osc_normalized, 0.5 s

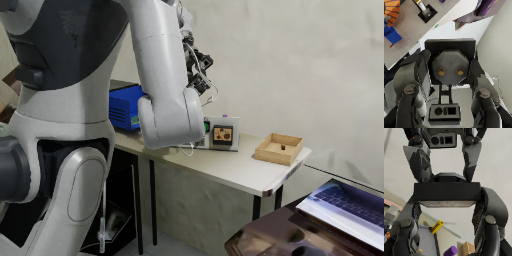R 382 -89 220, 93 30 21, 11 -79 60, 70. L 402 -74 235, -29 -61 -74, 11 -79 61, 44. Camera -517 -756 445, 75 58 -32, 61 -79 0

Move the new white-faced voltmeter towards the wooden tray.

[0.000, -0.001, -0.003, 0.000, 0.000, 0.000, 0.52, -0.001, -0.003, 0.003, 0.000, 0.004, 0.003, 0.01]
